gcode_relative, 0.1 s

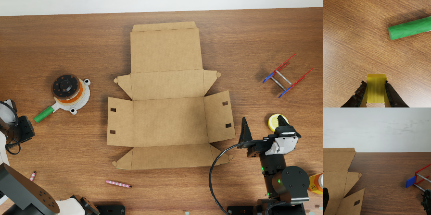R 242 -232 183, 100 7 -5, 7 -100 -4, 94. L 246 463 83, 30 14 -95, 45 -90 1, 19. Camera 17 12 867, 36 3 -93, 0 -100 -3

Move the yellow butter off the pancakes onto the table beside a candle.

T2 G91 G1 X-9.5 Y0.5 Z-6.8 A-0.1 B0.3 C1.3 S14.9
